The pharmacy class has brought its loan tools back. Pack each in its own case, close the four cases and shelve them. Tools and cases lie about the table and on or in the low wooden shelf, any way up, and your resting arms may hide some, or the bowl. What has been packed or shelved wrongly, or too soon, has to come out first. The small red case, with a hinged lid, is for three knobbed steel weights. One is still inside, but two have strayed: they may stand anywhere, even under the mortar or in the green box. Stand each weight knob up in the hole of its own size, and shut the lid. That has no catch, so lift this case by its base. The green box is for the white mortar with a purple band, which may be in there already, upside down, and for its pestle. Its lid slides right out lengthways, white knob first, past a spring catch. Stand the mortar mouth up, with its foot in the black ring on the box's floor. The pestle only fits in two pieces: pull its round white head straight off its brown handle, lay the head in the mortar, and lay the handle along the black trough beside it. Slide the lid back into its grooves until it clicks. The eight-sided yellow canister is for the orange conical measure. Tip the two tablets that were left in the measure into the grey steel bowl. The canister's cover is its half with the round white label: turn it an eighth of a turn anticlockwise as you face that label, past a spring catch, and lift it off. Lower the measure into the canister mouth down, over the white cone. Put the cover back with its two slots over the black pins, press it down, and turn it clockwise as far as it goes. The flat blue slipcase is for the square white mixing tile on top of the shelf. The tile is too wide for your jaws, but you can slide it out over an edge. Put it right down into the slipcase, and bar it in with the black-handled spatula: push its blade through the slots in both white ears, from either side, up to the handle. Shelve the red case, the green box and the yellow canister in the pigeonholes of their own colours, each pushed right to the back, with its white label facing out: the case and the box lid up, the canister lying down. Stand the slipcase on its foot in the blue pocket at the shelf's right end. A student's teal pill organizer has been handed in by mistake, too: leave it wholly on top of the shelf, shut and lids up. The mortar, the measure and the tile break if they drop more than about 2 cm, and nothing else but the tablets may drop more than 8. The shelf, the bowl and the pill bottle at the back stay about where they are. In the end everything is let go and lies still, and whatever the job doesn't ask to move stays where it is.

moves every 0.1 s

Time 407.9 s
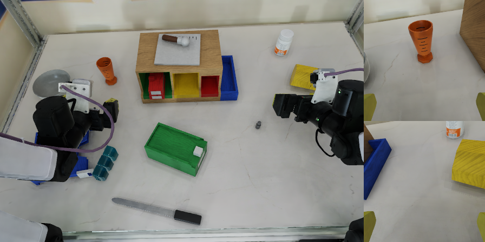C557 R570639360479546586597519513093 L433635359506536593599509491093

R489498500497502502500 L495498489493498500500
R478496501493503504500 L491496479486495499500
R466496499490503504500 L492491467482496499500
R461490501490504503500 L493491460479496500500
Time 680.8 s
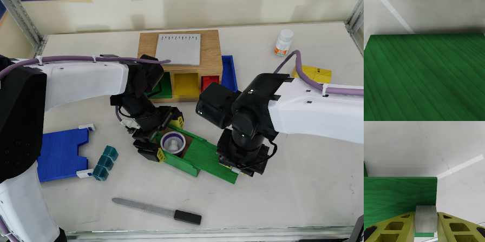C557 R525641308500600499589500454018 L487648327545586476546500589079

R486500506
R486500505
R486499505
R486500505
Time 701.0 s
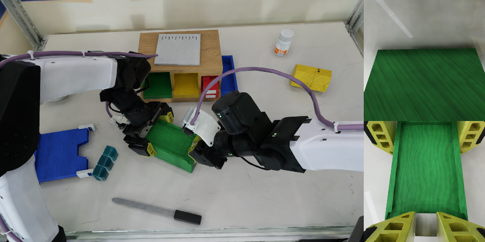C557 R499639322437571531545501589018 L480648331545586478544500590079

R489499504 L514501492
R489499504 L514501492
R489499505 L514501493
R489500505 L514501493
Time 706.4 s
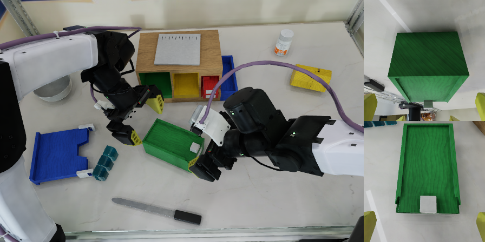C557 R503634320436571531544501590092 L474635333546586478545500590092

R488509507
R490508506
R491507506
R492507506500501501500
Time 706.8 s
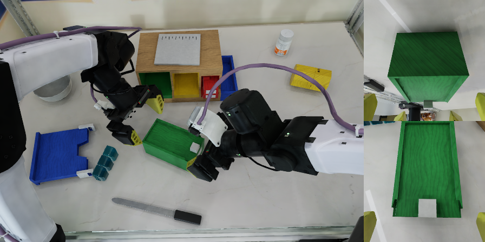C557 R503636320437571531544501590092 L474635333546586478545500590092

R492507506
R493507505
R493503505
R493501505
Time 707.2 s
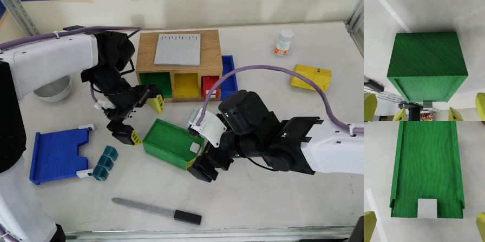C557 R502638320437572530544501590092 L474635334546586478545499590092

R493501505
R492501504
R493500504
R495498504
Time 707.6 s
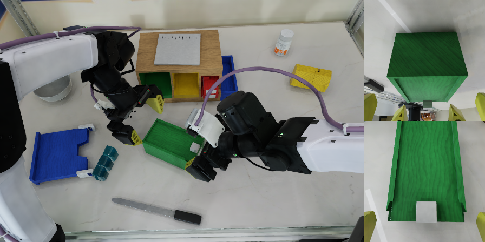C557 R502639321437572530545501590092 L474635334546586478545499590092

R496496503
R497496502
R497496501
R498497501
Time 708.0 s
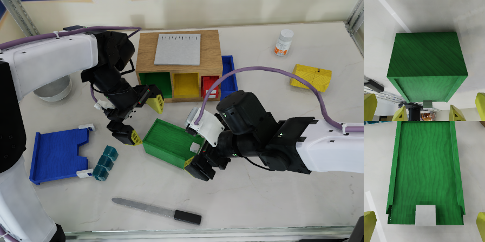C557 R501638322436571531545502589092 L474635334546586478545499590092

R498498501
hold
hold
hold
L497495496504502502500
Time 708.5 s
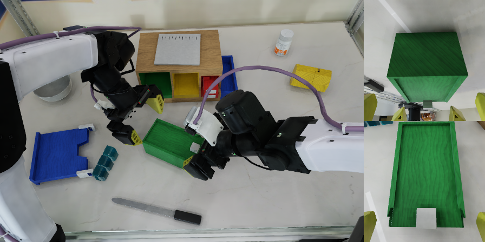C557 R501638322436571531545502589092 L474635333546586478545499590092

L493489492508504504500
L485477492514504505500
L480465495519505505500
L477463498520505505500
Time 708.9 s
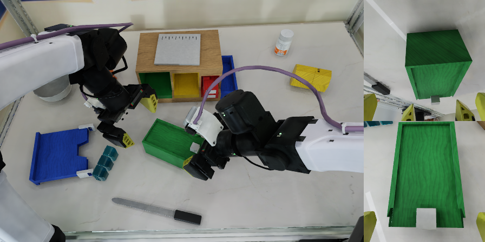C557 R501638322436571531545502589092 L470629331542590488546490588092

R496504502 L470470495518505507500
R492508505 L463479489515505509500
R489511507 L460483483513506510500
R488510507 L458485481512507510500
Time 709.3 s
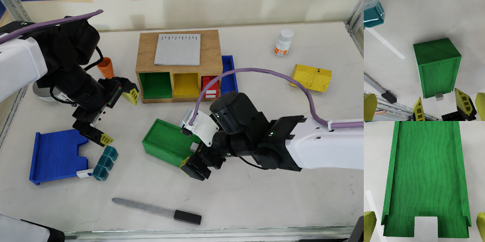C557 R499642323437572530545502589092 L459621329536593504548477585092

R488508507 L457486480512507511500
R487506507 L456489478511507511500
R491503506 L470493483507506509500
R492502505 L470494484506507509500
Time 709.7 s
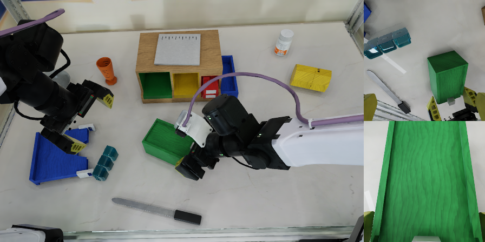C557 R496645324437572530544502590092 L448617324530594515551471581092

R492503505 L467495484506507510500
R491505505 L459495480507506511500
R493504504 L470495484506506509500
R495503504 L471495484506507511500
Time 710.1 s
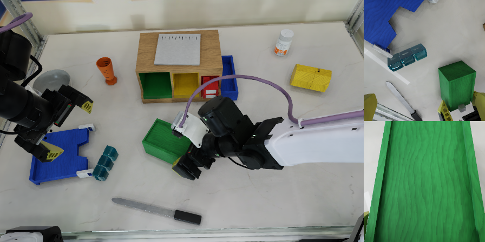C557 R494647325437572530544502590092 L437615320522595522555469578092

R494502504 L467497484506507512500
R493504504 L459496481507506514500
R495504503 L469496485505505511500
R497502502 L471496486505506513500
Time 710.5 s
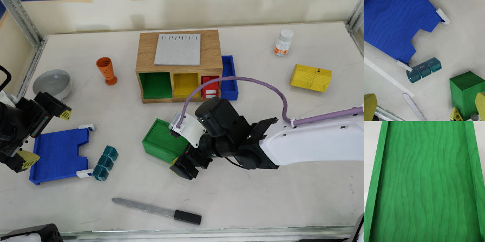C557 R492648326437572530544502590092 L426614316513595529558469575092

R499499502 L468498485505505514500
R499498501 L465498485505503515500
L468496487506502516500
L473497490506502517500
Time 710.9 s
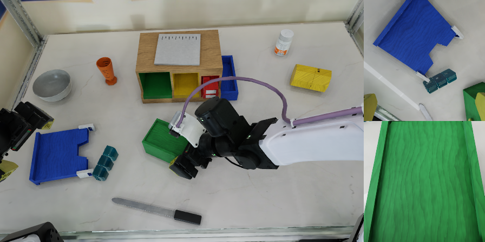C557 R492648326436571531545502589092 L417614310501594534560472575092

L479498494504502515500
L482497499505502514500
L486495505505502512500
L487496505505502511500
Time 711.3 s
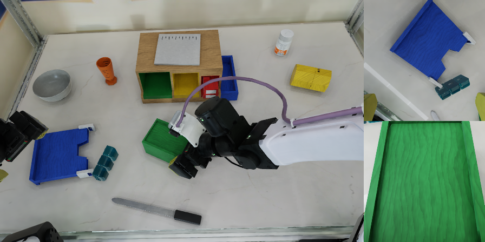C557 R492648326436571531545501589092 L413614307493593535562477575092

L490494507505501509500
L492494508504502507500
L493494509504502506500
L494495509504502505500
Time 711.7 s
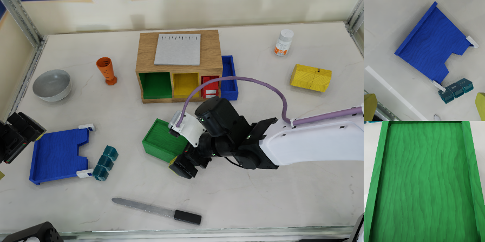C557 R492648326436571531545501589092 L412614306489593536562478575092

L495495509504502505500
L495495509504502504500
R501501500500499499460 L496495508503502504500
R501501500500499499460 L498496505502502503500
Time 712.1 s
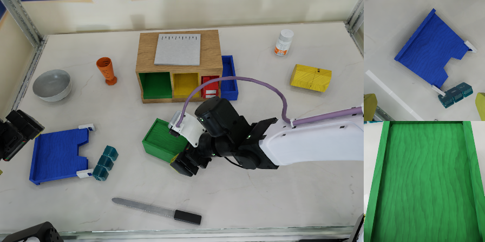C557 R492648326436571531545502589079 L411614308487592538564479574092

R501501500500500499460 L499497503
R501501500500500499460 L500498502
R501501500500500499460
R503490499499503498490
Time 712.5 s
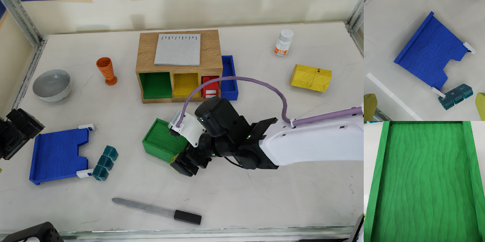C557 R492648326436571531545502589079 L411613309486591539565479573092

R505480499497506497490
R501476503497515498490
R496474507498522500490
R488473512500527503490
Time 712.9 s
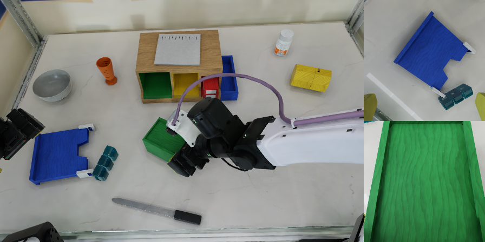C557 R492646325443575534552502585079 L411613309486591539565479573092

R484471517502531505490
R483470521503532506490
R485473522503533505490
R489478521502533503490
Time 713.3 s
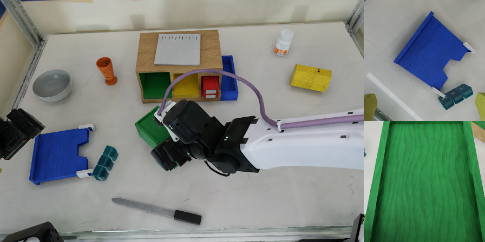C557 R486640328454573550574502567079 L411613309486591539565479573092

R492481519502534502490
R493481518502534502490
R494481517502534502490
R496481516502534501490
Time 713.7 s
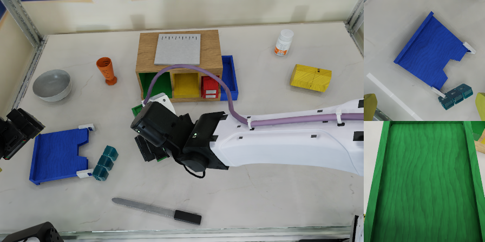C557 R480636331469573560590502544079 L411613309486591539565479573092

R498481515503534501490
R500482514503533500490
R502483513503532498490
R503488514503529497490
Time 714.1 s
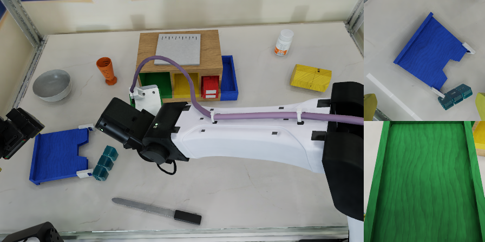C557 R474632335484573566598505518079 L411613309486591539565479573092

R504494514504525496490
R510504514504518495490
R513511513504511494490
R514511512504506494490
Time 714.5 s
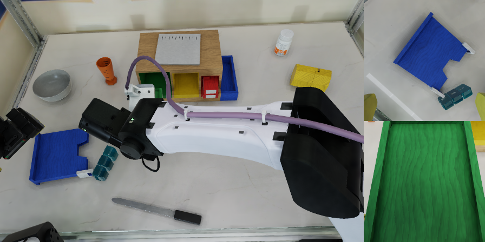C557 R472634337494574568600504505079 L411613309486591539565479573092

R512506515504505495490
R511503517505504496490
R511503519505504496490
R510501519505504497490
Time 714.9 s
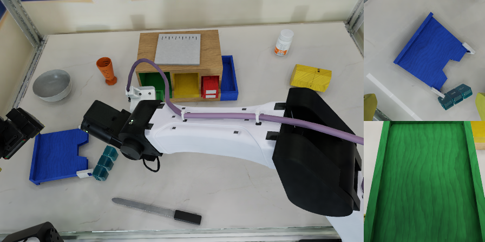C557 R473637338496574567600502504079 L411613309486591539565479573092

R510500520505504497490
R508500520505504498490
R507500520505503498490
R506498518505503498490
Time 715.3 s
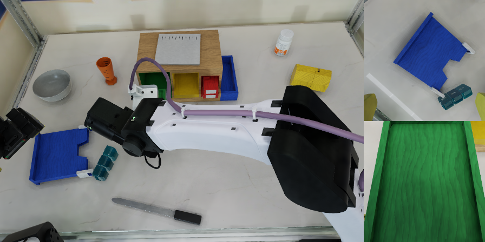C557 R474638341497574567600502503079 L411613309486591539565479573092

R506497516505503498490
R505495514505503498490
R505494513505502499490
R505493513505502499490
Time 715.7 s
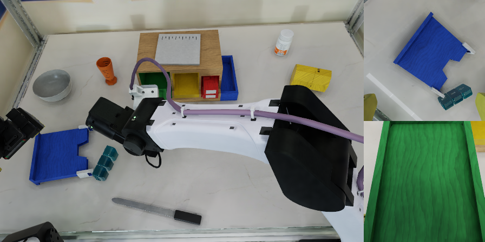C557 R474639341497574567600501503079 L411613309486591539565479573092

R505493513505502499490
R505494511505503499490
R504495508504502499490
R502496504503501499490
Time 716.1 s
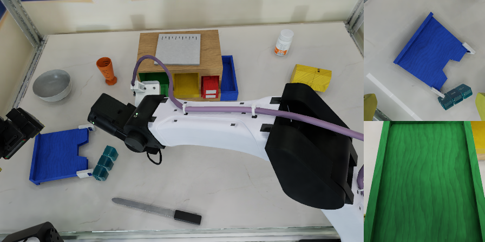C557 R475638344499572570600500501079 L411613309486591539565479573092

R500498502
hold
hold
hold
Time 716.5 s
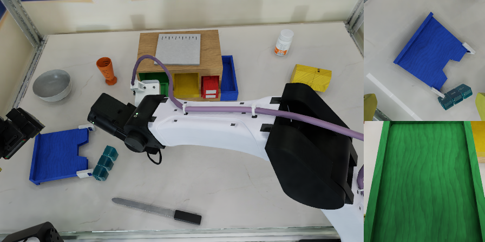C557 R475637344500571571600500501079 L411613309486591539565479573092

hold
R499499502
R499498505
R499498507
R500499509
R500500509
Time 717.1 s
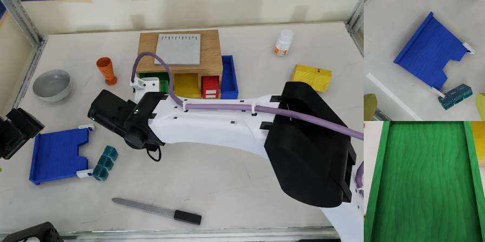C557 R475637346500570571600500501079 L411613309486591539565479573092

R499501507
R498502507
R497502507
R497502505
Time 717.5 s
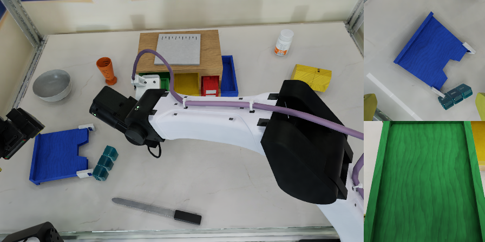C557 R476637349501570571600499500079 L411613309486591539565479573092

R497502506
R497502507
R497501506
R497501504
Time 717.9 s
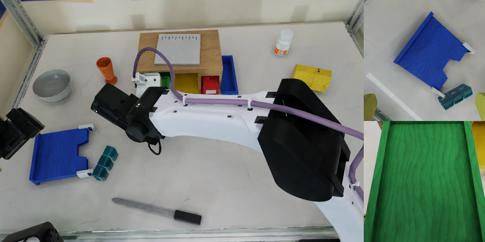C557 R476638351501570571600498500079 L411613309486591539565479573092

R497500501
R496501499
R495501499
R496501499
R496501499
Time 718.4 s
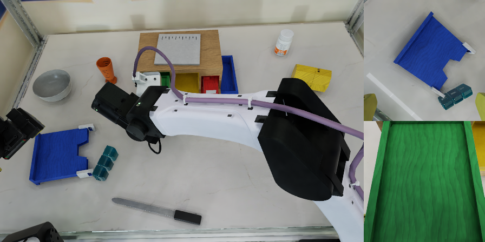C557 R476638351501570572600499500079 L411613309486591539565479573092

R497501499
R498501499
hold
hold
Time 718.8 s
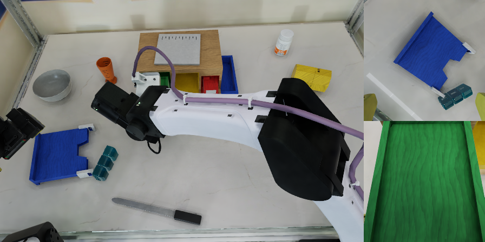C557 R475638351499571571600500501079 L411613309486591539565479573092

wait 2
R500500503
R500500505
R501500508
R501500509
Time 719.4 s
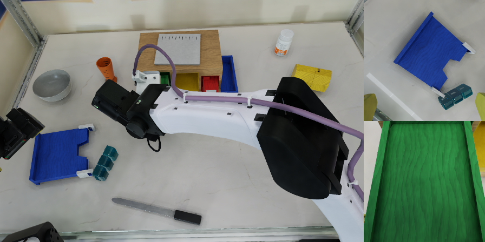C557 R475638352499571570600500501079 L411613309486591539565479573092

R501500506
R499500506
R499500506
R499500506
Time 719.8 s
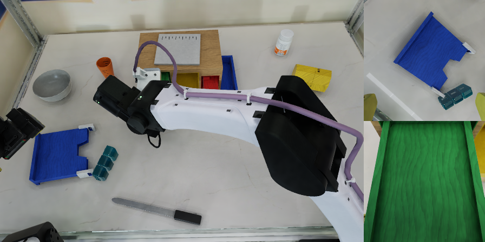C557 R475638355499571571600500501079 L411613309486591539565479573092

R500500507
R500499508
R499499508
R499500508
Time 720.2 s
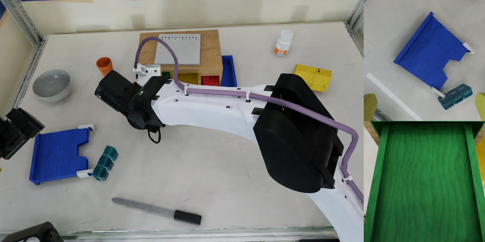C557 R475638357499571571600500500079 L411613309486591539565479573092

R500501507
R500501507
R500500507
R499500508
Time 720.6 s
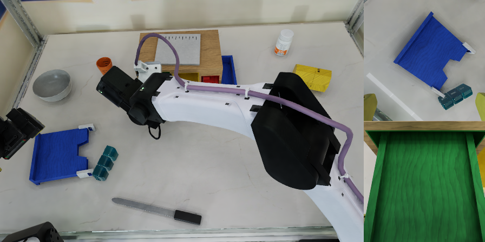C557 R475638360500571571600500500079 L411613309486591539565479573092

R499500507
R500500507
R500500507
R500500506
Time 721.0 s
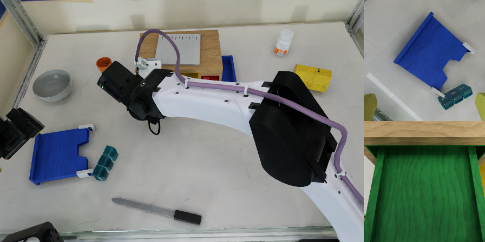C557 R475638363499571571600501500079 L411613309486591539565479573092

R500501507
R500501506
R501502506
R501502506
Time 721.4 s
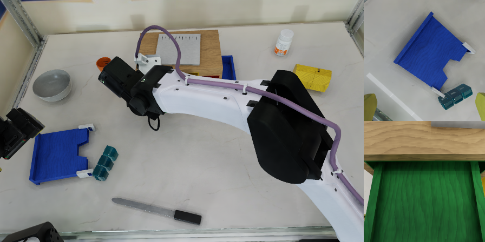C557 R475638366499570571600501500079 L411613309486591539565479573092

R501502506
R501501505
R501502505
R501502505
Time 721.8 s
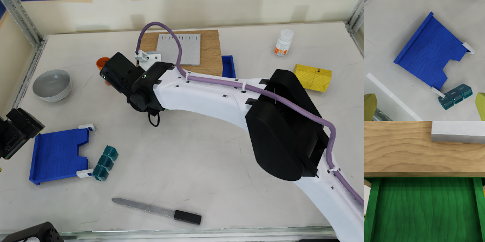C557 R475637369499570572600502500079 L411613309486591539565479573092

R502502505498499498490
R502502504498499498490
R502502504
R501502503498499498490
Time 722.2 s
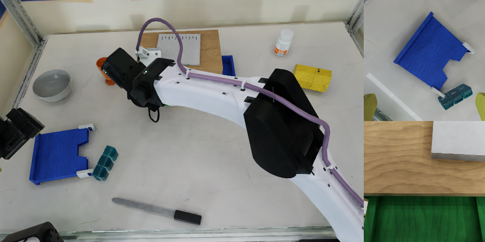C557 R475637371499570572600502500079 L411613309486591539565479573092

R502503501498499498490
R502503498498499498490
R501503496498499498490
R501503496498500498490
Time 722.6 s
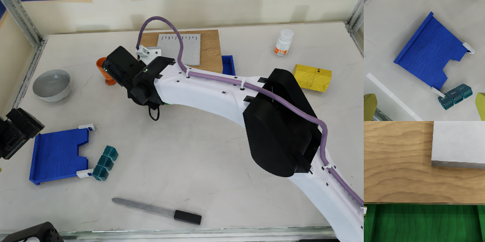C557 R475637372499570572600502500079 L411613309486591539565479573092

R501503496
R502503496
R502503496
R501502497
